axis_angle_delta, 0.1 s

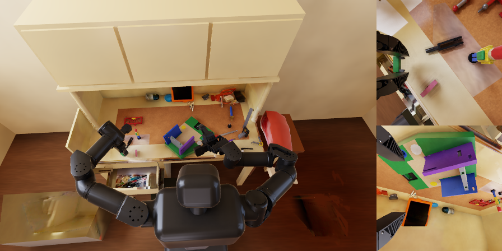R 497 -56 164, 72 38 -57, 51 27 82, 94. L 448 446 43, 1 -1 -100, -61 -79 1, 33. Camera -165 36 1249, 55 -2 -83, -5 -100 -1

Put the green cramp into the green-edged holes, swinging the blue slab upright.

right position: 0.0 0.0 0.0; rotation: 0.87 -0.33 0.36 0.1
left position: 0.1 0.0 1.8; rotation: 0.22 -0.89 -0.40 0.2; gripper: 0.0
